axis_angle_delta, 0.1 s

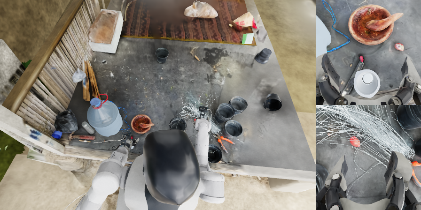R 522 -327 167, 57 -24 -79, -21 -97 14, 69. L 325 239 164, 83 -16 -54, -19 -98 0, 116. Camera -42 29 1415, 47 2 -88, 9 -100 2

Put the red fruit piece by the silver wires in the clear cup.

right position: 0.8 0.6 -2.4; rotation: 0.56 0.76 0.34 3.6; gripper: 6.5
left position: -2.1 0.7 -1.6; rotation: -0.05 -0.82 -0.57 1.0; gripper: 11.1
